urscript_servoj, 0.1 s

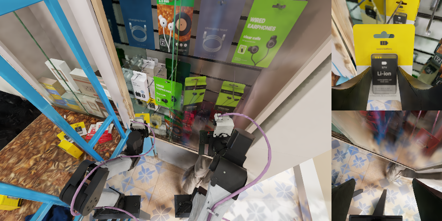R joints -34 46 74 -67 -28 -20, 190 -242 303, 83 2 -56, 1 -100 -1, 87. L joints -26 83 26 50 -25 -2, 388 93 149, 100 -1 -10, -1 -100 -1, 39. Camera -82 -61 866, 62 1 -78, -1 -100 -3
servoj([-0.5884, 0.7961, 1.2869, -1.1721, -0.4954, -0.3536]) # right
rq_move(0) # right
servoj([-0.4481, 1.4414, 0.4608, 0.8760, -0.4328, -0.0362]) # left
rq_move(142) # left

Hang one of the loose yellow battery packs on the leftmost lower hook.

servoj([-0.4251, 1.5028, 0.4513, 1.0102, -0.4054, 0.0200]) # left
rq_move(255) # left
